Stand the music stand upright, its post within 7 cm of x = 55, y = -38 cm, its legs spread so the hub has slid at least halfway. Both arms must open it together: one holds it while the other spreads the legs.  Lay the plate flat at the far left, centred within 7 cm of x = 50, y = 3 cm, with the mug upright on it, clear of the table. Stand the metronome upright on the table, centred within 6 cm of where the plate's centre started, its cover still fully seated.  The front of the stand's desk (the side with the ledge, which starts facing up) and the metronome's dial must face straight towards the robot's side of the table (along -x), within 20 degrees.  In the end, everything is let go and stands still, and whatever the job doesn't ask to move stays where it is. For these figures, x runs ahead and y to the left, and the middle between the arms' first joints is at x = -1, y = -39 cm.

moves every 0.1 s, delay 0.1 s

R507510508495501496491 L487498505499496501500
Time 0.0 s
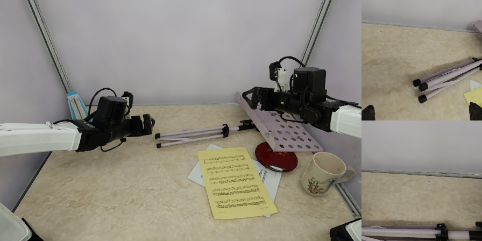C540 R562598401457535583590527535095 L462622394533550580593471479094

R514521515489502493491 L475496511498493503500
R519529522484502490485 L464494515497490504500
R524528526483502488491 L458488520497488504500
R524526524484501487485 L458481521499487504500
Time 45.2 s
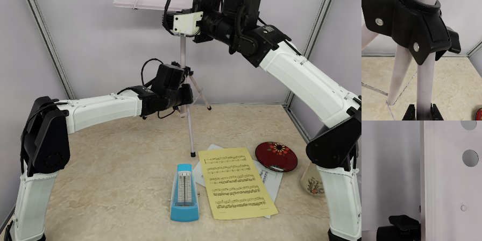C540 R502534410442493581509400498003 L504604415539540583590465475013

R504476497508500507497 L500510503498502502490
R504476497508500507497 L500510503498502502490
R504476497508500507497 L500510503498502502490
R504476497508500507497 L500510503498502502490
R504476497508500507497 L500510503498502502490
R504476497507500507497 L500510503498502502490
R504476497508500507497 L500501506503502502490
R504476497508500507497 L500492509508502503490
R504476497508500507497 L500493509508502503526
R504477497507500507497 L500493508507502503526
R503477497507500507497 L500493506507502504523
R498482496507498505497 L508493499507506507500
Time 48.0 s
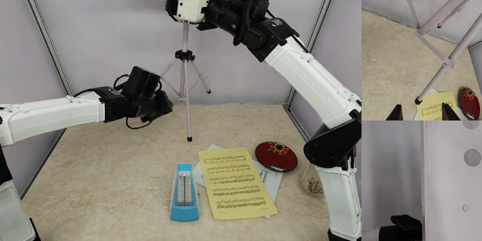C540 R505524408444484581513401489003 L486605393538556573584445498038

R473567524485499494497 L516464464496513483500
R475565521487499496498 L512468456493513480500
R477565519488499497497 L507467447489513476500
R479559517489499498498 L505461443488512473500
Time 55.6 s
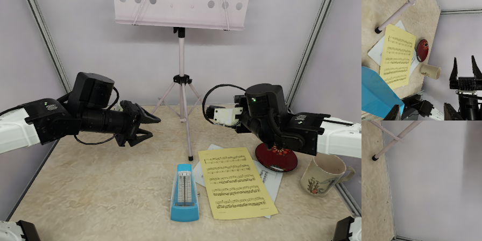C540 R542595381488530594503405531049 L481596358575551541544414526042

R538536486495516502500
R539537486495516501495
R539537485495516501500
R540539484495516501495
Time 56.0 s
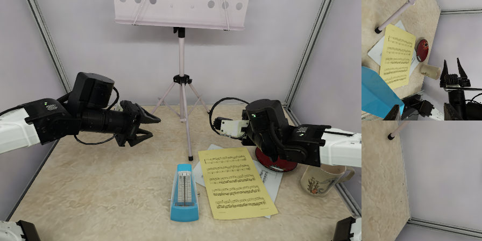C540 R549605378496535593506407536044 L481596358575551541544414526042

R541539484495516500500
R541538485495516500495
R541538485496516500500
R541539485496516500495
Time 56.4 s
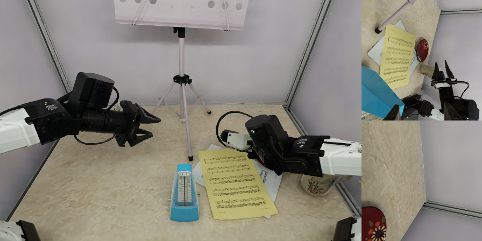C540 R558618374507543590508410542038 L481596358575551541544414526042

R542539485496517500500
R543538486496518500495
R543538486496518499500
R542538486496517498495
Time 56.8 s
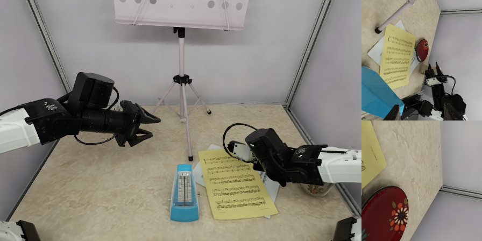C540 R565629370516548586512412547032 L481596358575551541544414526042

R540537486496516497500
R536531488497514497500
R529521491499511498500
R526517492499510498500
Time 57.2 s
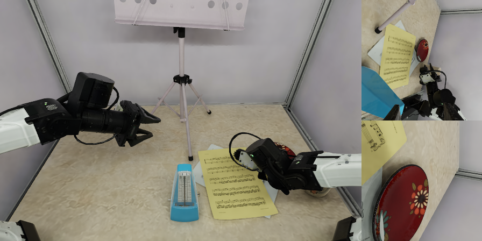C540 R572639367525553581516415550028 L481596358575551541544414526042

R525515492500510498500
R524515493500509497500
R524516492499509496500
R523513493500508496500
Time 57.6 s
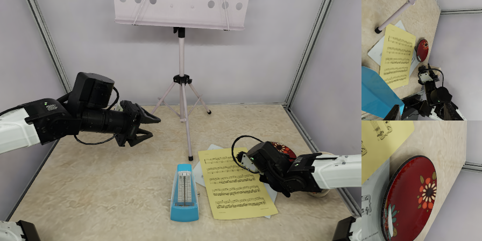C540 R575642366528554579519416551028 L481596358575551541544414526042

R522511493500508497500
R523511493500508497500
R523512493500508497500
R521510494500507497500
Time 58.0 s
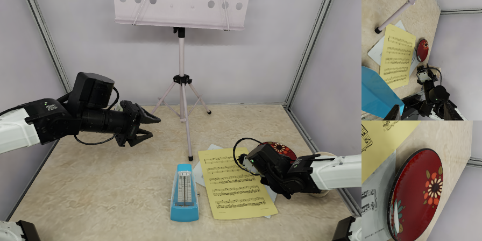C540 R577644365530556578520417552028 L481596358575551541544414526042

R519508494501506497500
R516505495502506497500
R515504496502506498500
R515503496502506498500
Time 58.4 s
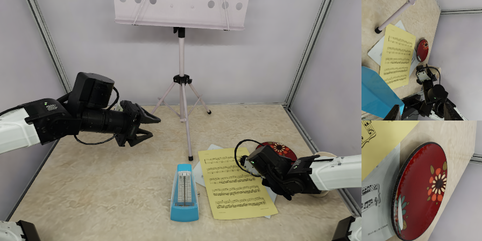C540 R578646365532556576520417553028 L481596358575551541544414526042

R514502496502505497500
R513502497502504497500
R510500498502503498500
R505499500
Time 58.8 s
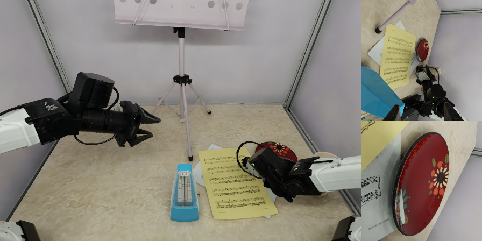C540 R581647363535555576519417552028 L481596358575551541544414526042

R501497501
R499497501
R498498501
R498498501
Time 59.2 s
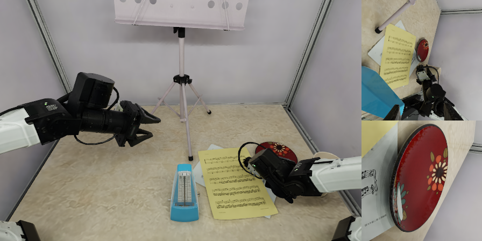C540 R582647363537554576520416550028 L481596358575551541544414526042

hold
hold
hold
hold
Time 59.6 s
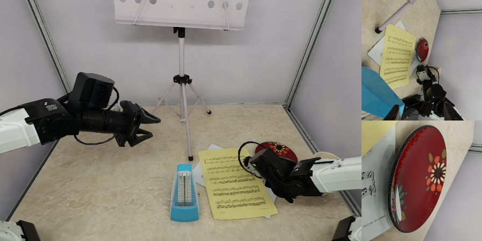C540 R582647364537554576520416550028 L481596358575551541544414526042

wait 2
R500512502
R500523504
R501534506
R502538506
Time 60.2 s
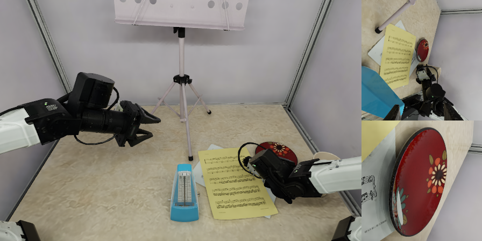C540 R582649364537553576521415549028 L481596358575551541544414526042

R499527507
R498517512501498503500
R498511516501498503500
R500512516499498502500
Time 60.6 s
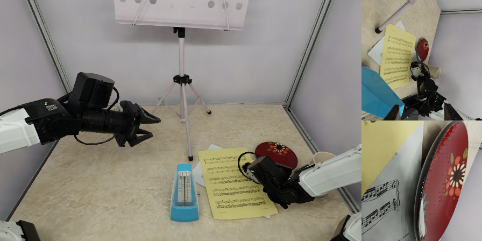C540 R584657365539553575520415549028 L481596358575551541544414526042

R499512511498497501500
R497510509497496501500
R497508509498495501500
R499509509497496501500
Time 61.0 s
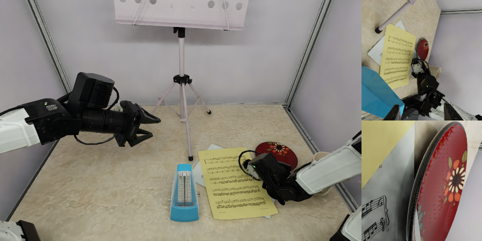C540 R585658370539552576522415547028 L481596358575551541544414526042

R499510509497496500500
R499510508496496500500
R498510507496496500500
R498509505496496500500
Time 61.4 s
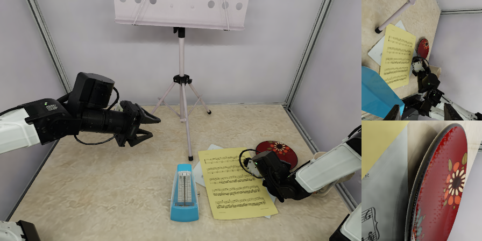C540 R587659372539552576522415547028 L481596358575551541544414526042

R495507503497496501500
R494506503498496501500
R494506502498497501500
R495506501497497501500
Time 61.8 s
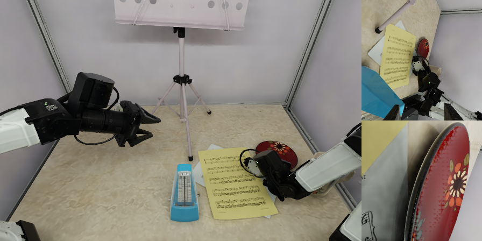C540 R587660373538553576521415548028 L481596358575551541544414526042

R496505501498497501500
R497503501
R498502501
hold
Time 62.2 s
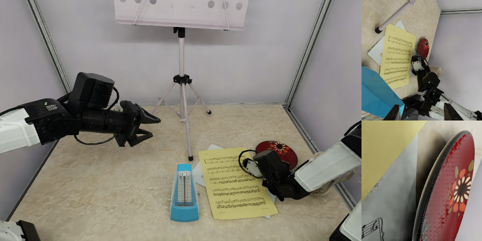C540 R586661373536554576521416550028 L481596358575551541544414526042

hold
hold
hold
R501502499500501499481
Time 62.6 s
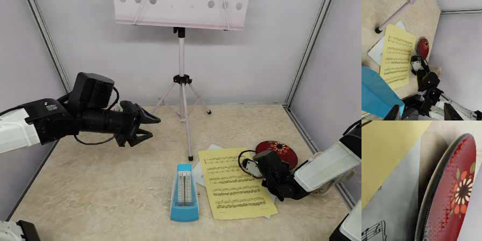C540 R585661373535554576521416550028 L481596358575551541544414526042

R501504499500501499481
R501503499500501499478
R501501500500501500490
R500498501
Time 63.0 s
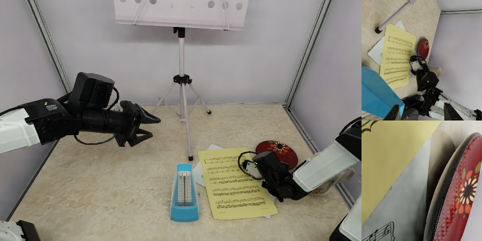C540 R586663373536555575520417551004 L481596358575551541544414526042

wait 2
R499484501502501500496
R499470503503500499496
R497456503504500499496
R494445507506500499496
R484442508507495499496
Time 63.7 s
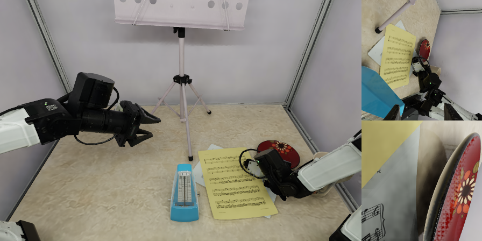C540 R586658372536556575520417552004 L481596358575552541544414526042

R478446505506492498496
R469455499504485497496
R463461497503481497496
R460462497503477498496
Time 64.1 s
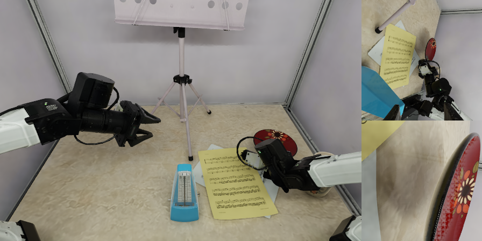C540 R580646372528553580515415551004 L481596358575552541544414526042

R457460497504475499496
R455456498505474501496
R452453498505473502496
R451452499505472503497
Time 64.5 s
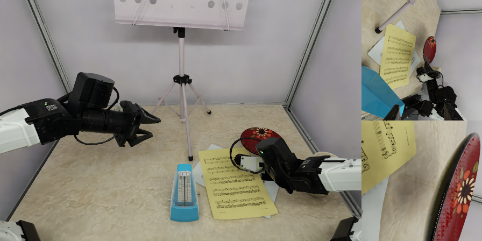C540 R570640370510555583501416555004 L481596358575552541544414526042

R451452498505471503496
R451452496505470503496
R450451495505470504496
R448450494505470504496
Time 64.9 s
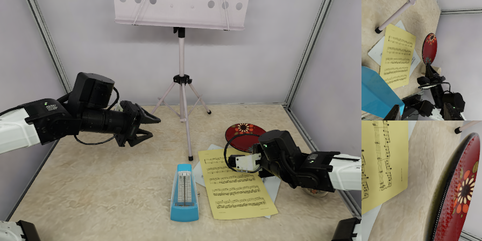C540 R559633368489556582486418555004 L481596358575552541544414526042

R446449494505470505497
R445449493506471506496
R445450493506471506497
R444454493506473506497
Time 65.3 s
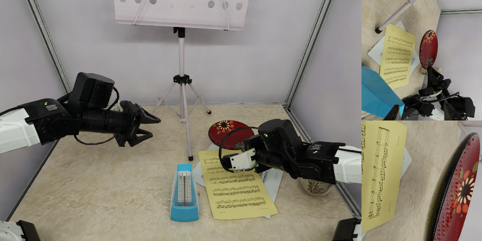C540 R547625366468558575473418551004 L481596358575552541544414526042

R442457493505474506497
R455464495505481506496
R457465495505483506496
R461465496506486507497
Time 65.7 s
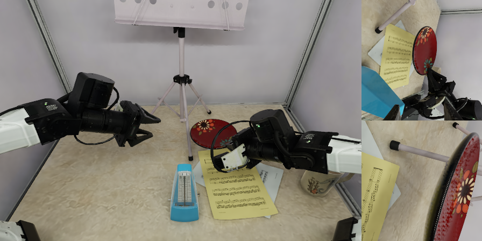C540 R535621363453559566463419546004 L481596358575552541544414526042

R460464498506487507497
R466464499507490508497
R470464500507491508497
R473465500507492508497
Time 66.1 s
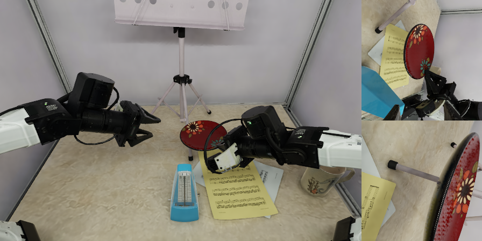C540 R528619362448560560459420544004 L481596358575552541544414526042

R473465501506493509497
R473466501506493509497
R474466500506493509497
R475466500507494509497
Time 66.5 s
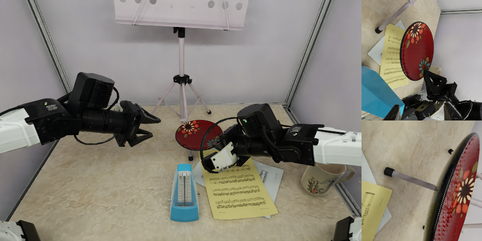C540 R524619362446560558457420542004 L481596358575552541544414526042

R475466500507494509497
R475466500507494509497
R478465501507495509497
R481465502507495509497
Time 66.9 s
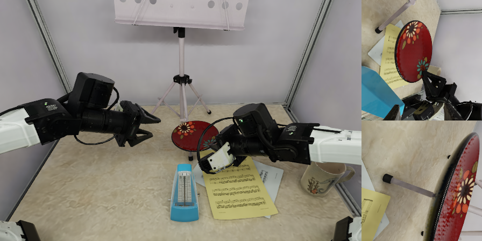C540 R522619362444561557456421541004 L481596358575552541544414526042

R483466501507496509497
R484467501507496509497
R484467502507497509497
R485468502507497509497
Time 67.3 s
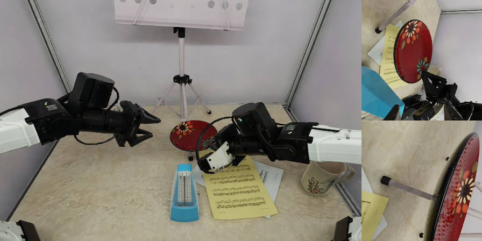C540 R521618362444560556455420541004 L481596358575552541544414526042

R486469502506497509497
R489476502505498507497
R494484502504499505497
R497490501502500503497
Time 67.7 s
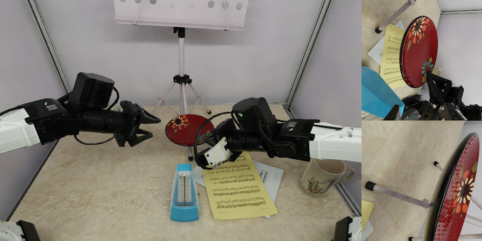C540 R518612362439555557459417536004 L481596358575552541544414526042

R499495501
R501497500
R501498500
R501498500
R501498500
R501498500
R501498500
R501498500
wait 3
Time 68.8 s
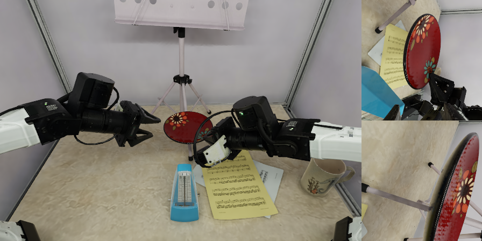C540 R517610362438553558460415535004 L481596358575552541544414526042

hold
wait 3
L503511507
L506523513
L506522513
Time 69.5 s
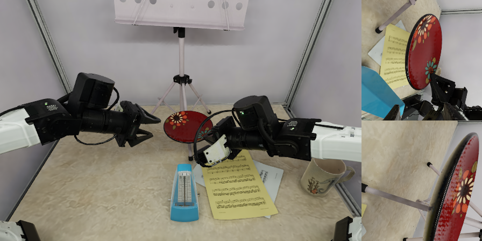C540 R517610362438553558460415535004 L481598358575552541545415527042

L509522516
L511512518503500497500
L512508519504500496500
L509506516504500497500
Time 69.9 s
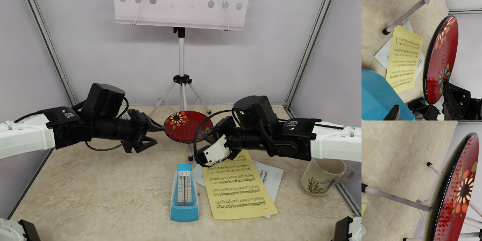C540 R517610362438553558460415535004 L484607361574555540547416529042

L510503514503500497496
L510499512503500497500
L511498512503500497500
L511498511503500497500
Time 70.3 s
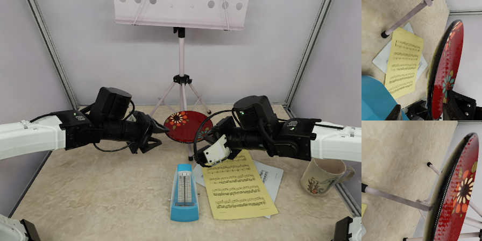C540 R517610362438553558460415535004 L486610363574555540546416529039

L510495511503500497500
L510492511504500496500
L510492511504500496500
L510491511504500496500
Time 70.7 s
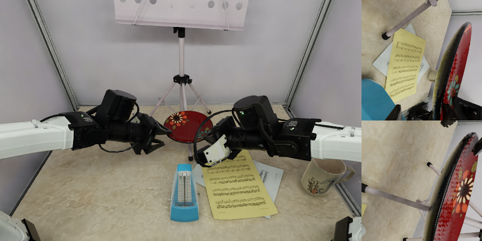C540 R517610362438553558460415535004 L488613365573555540547417529039

L509489509504500497500
L507487507504500497500
L506485506504500496500
L506483506504500496500
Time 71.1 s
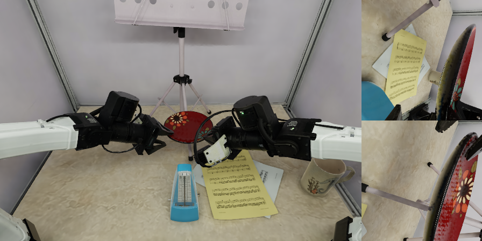C540 R517610362438553558460415535004 L489615366573555540547417529039

L506483506504500496500
L506484506504500496500
L505485505503500497500
L504489504503500497500
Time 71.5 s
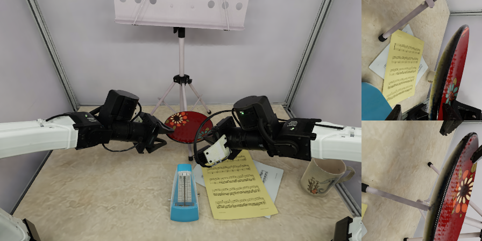C540 R517610362438553558460415535004 L490613367574553541546415528039

L502495502
hold
L500503499
L499504499
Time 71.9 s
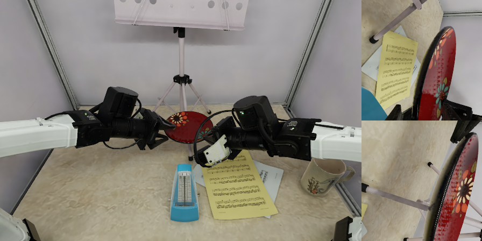C540 R517610362438553558460415535004 L491610368576550542543414526039

L499504499
L499504499
L499504499
L499504499
L499504499
L499504499
L499504499
L499504499499500501461
L499504499499500501461
L499503499499500501478
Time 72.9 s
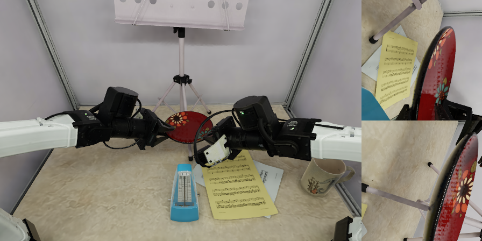C540 R517610362438553558460415535004 L491611368575551542544414526014

L501497500
L500496500
L500496500
R499501499500499501525 L500496500
R499501499500499501525 L500496500
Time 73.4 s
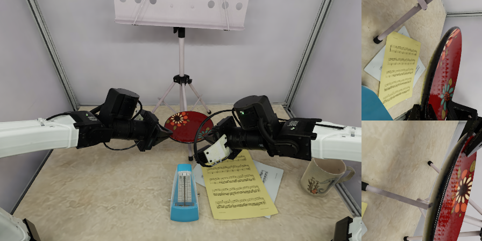C540 R517610362438553558460415535005 L491612368574552542545415527004

R499501499500499500521 L500496500
R502508498499500497500 L501494501
R502509498498500497500 L502494501
R502509498498500497500 L501494501
R512501490498500497500 L501494501
R521494482499500497500 L501494501
R524490474496503500500 L501494501
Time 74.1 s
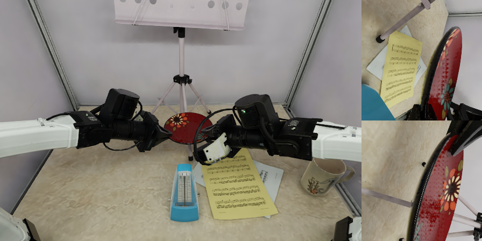C540 R517607362437550559463414534028 L490612367574553541545415528004

R523491470493506503500 L501495501
R514507473487512505506 L488499506501497499497
R508525480482517504506 L474503510501494499497
R504534485479521505508 L463507513501492499497
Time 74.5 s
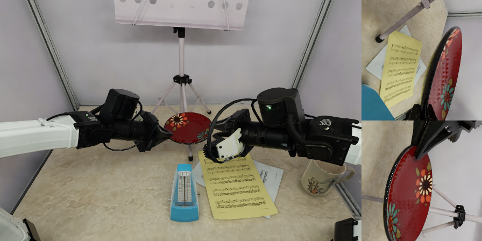C540 R520595353431542559474410535031 L490613367574553541545415528004

R504533488479523506500 L455504516502490499497
R504530490480525507506 L457498517504490497497
R504528491480526508500 L461496516505491497497
R504526492481526508506 L462498515505492497497
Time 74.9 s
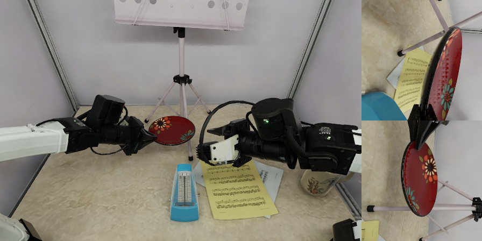C540 R517597347434544561492415552039 L476619372567556548543417536004

R504523492481527508500 L462500516504492498497
R503518493483527509507 L462502516504492498497
R502513493483528509500 L462503516504493498497
R502511494484528510507 L463503516505493498497
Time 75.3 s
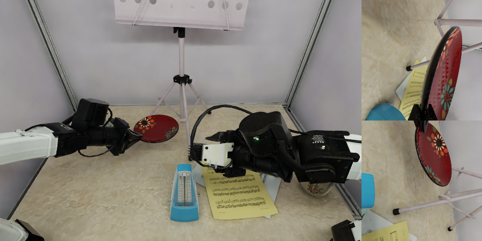C540 R515600342440548565512426566047 L463623377562556555539417541004

R504512494485528510500 L463503516505493499497
R505513494485528509506 L463503517505493499497
R505515494486528508500 L464503517505493499497
R504514495486528508506 L464504517505493499497
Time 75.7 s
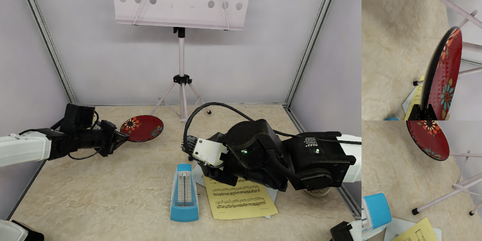C540 R512599337446550568536441572054 L450628381555556562534417545004

R504515496487528508500 L464505517504494499497
R505516496487528508506 L465507518504494499497
R505516497488529508500 L464509518503494500497
R504517497488528507507 L465514518503494500497
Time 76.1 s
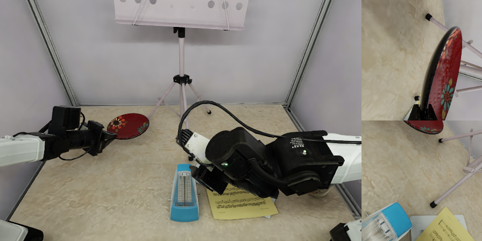C540 R509600334453554570558459570061 L437631387549555568529416546004

R504518498489528507505 L465518517501494501497
R505519499490528506507 L465518517501494500497
R505519500490528506500 L465517518501494500497
R504520501491528506506 L464516518502493500497
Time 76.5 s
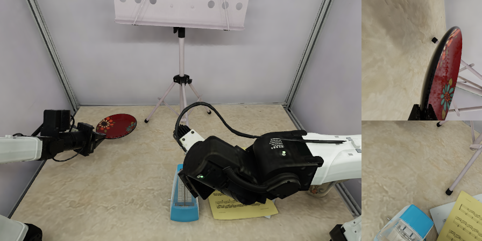C540 R505602331461559571577479560069 L425636392541555572524417550004

R504521502491527506500 L464516517502493501497
R504522503492527506506 L464516517502493501497
R504522503492527505500 L464516517502494501497
R507518503496520501500 L463516517502494501497
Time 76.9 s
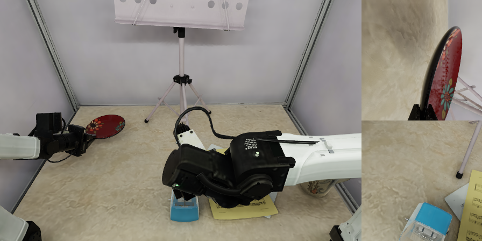C540 R501605330469564570590497543076 L413642396533556576519417552004

R511515503499514497500 L463515518502494501497
R515512503502508493500 L464515518503494501497
R515509504503505492500 L466513520504494501497
R513508504504503491500 L476505518505496501497
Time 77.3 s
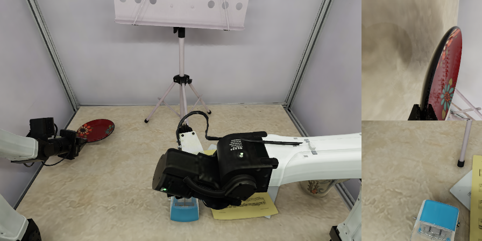C540 R500607330473566570595506531077 L401650399525558577514419556004

R512508504504502491500 L486505516506499501497
R511508504504502491500 L494505515506501501497
R509507503504501492500 L496509514506501501497
R506505502503501494500 L496512510504501501497
